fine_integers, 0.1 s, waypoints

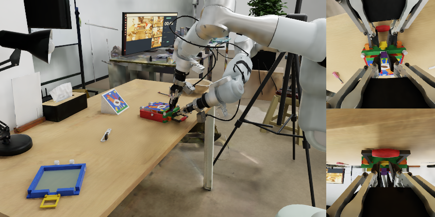R 577 -4 26, 85 -11 -51, 13 99 -1, 27. L 596 -7 58, 26 -3 -96, 12 99 0, 17. Camera 121 1120 484, 40 -86 -33, -91 -42 0
57718,-437,2581,1308,21059,-819,2736,59621,-706,5783,1692,28688,-192,1740

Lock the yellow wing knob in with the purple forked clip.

57724,-427,2613,1329,21226,-803,1668,59599,-745,4962,1648,28710,-270,376
